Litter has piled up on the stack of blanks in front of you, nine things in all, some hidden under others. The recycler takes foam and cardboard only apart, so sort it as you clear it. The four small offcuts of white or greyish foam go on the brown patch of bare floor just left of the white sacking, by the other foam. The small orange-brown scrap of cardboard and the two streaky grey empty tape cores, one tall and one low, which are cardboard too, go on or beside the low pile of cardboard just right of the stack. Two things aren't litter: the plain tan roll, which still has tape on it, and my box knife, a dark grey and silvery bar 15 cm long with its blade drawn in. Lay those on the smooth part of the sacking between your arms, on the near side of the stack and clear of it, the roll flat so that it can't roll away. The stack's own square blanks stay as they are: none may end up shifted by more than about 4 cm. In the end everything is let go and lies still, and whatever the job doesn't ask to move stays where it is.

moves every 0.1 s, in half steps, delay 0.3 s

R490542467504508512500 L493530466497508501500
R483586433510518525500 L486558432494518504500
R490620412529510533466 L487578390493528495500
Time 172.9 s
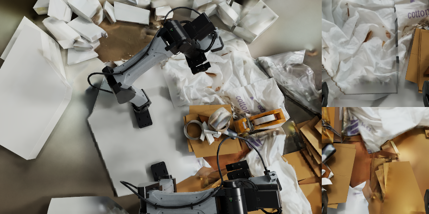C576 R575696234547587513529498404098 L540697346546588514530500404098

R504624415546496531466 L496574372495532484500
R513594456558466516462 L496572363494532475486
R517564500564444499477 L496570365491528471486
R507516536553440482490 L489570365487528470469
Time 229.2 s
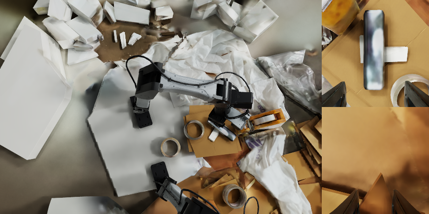C576 R569765183486599500452493413038 L567735293524594474441493419061

R516472491498500495500 L495590490504504508500
R534444482493500489500 L500578487502504505500
R540408482493498485500 L502562488
R539386486491498484500 L501554490501502503500
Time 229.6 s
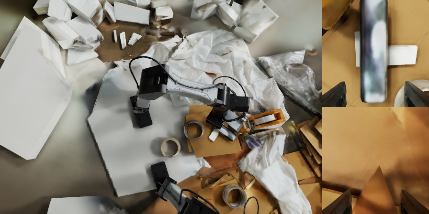C576 R569765183486599500452493413050 L566748292520595475441491420061

R519366511494490481500 L503536492502500501500
R507348530495484473500 L499522496502498501500
R508338558500466462500 L496516499
R519342581506448453500 L492516499
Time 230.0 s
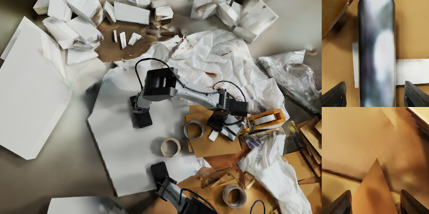C576 R572756182486599500451493413050 L569756290522594474440492421061

R512378593518438453500 L487516500
R499412595529434459500 L487516500502502505500
R498440603542424457494 L487516500502502505493
R503456613550412452494 L487516500502502505493
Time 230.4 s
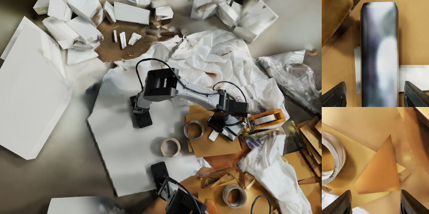C576 R571734190500600502463501407050 L571756290524594475440493420061

R508462617552408446495 L489514501501500504486
R510462618551410444500 L494510500501500503486
R512456593539428448500 L496504499501500503486
R510454569529446453500 L500500500500500500486
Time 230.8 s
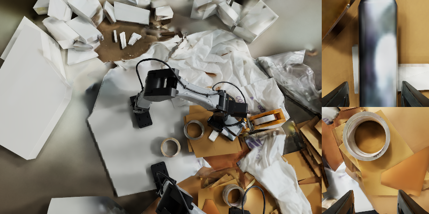C576 R571727204513596525498525403044 L570758290522594475440493420052

R507462547519464464500 L508470496500500494486
R501470534510476476500 L515440493498502489486
R495476526506486483500 L514402490496502486493
R495478521504490489500 L519366488496500482493
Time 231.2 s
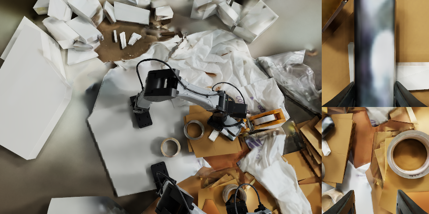C576 R573725215520586548533540415043 L569758290522594475440493420040

R493480519503492491500 L515356488496500480493
R494480517501492490500 L505364491496500482490
R497482514501494490500 L492406497497498490490
R499488510500496494500 L485440501499498497490
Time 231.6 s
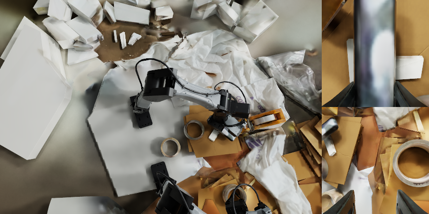C576 R573724217521583552539541418043 L568751289519595476440492421040

R499496504 L492456499
L503456497497500490490
L511454498496500486490
L510454497496500486490
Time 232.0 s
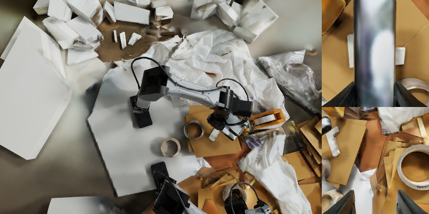C576 R573721219524582552543539419043 L565743289516596476440491420040

L510454497496500488490
L510454497496500488490
L508458496498500489490
L505470498497500490490
L501488498
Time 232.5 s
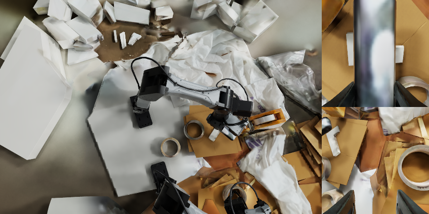C576 R573721219524582553544539419043 L565741289517596476440491420040

hold
hold
hold
hold
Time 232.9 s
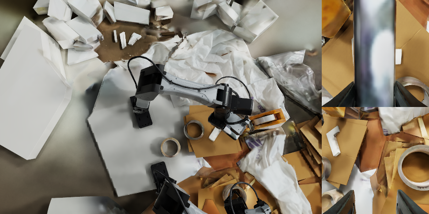C576 R573721219524582553544539419043 L566736289522594476440493420040

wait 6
L458504492501498503490
L414506485501494503490
L369502476503482499490
L357494474503470492490
R488506540497488503500 L354498475505452491490
R476512581494476506500 L360506477505438493490
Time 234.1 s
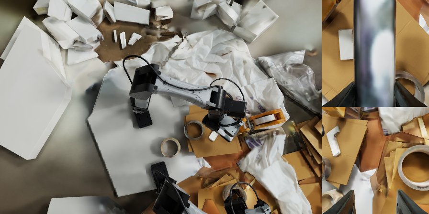C576 R573721219524582553544539419043 L557738286521594475440492420040

R461522624484468509500 L362520484508424496490
R453528636476470509500 L364528495511412499490
R446534638466476512500 L370548527518404498490
R447536630459486515500 L385560551520398492490
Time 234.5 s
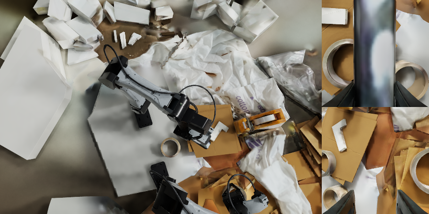C576 R570723228515583553551540424043 L529735277528593476450493414040

R446540621450494517495 L424578580521394482490
R448542615445500513495 L460588592519392475490
R455542601442508510495 L489592581514406473490
R468536593444516502500 L503592565508424475490
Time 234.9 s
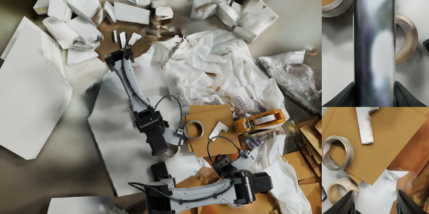C576 R560727255500591541568530433042 L502744277528596496479502402040

R483520566453524494500 L512584538505450479490
R491510545460528493500 L515576524504470482490
R505502516472530490500 L516560514503484486490
R513498505482526490500 L517548512505492487490
